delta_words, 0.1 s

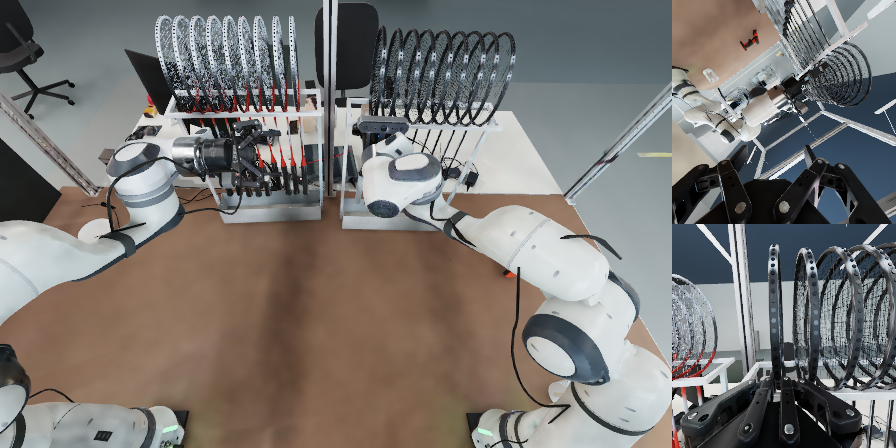R 124 506 754, 1 -1 100, 100 1 -1, 10. L -110 449 512, 100 -6 2, -5 -55 83, 88. Camera 1116, 2 81 58, 100 -3 0

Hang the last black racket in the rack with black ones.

R left 3 away 1 tipaway 0 close 10 L right 0 tipaway 0
